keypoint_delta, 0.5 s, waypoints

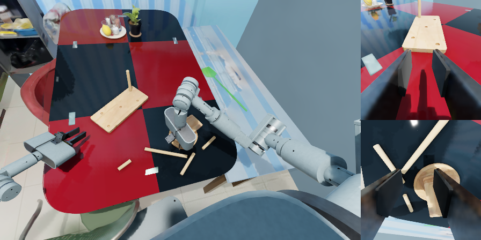R 90 694 322, 10 99 6, -56 1 83, 45. L -350 743 359, 43 44 79, 87 1 -49, 30. Base. Head -29 60. Camera 812, 12 84 53, 99 -14 0

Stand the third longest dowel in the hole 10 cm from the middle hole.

R534525398542483581516482544 L501500500502501498494501502 B500500500 E500499
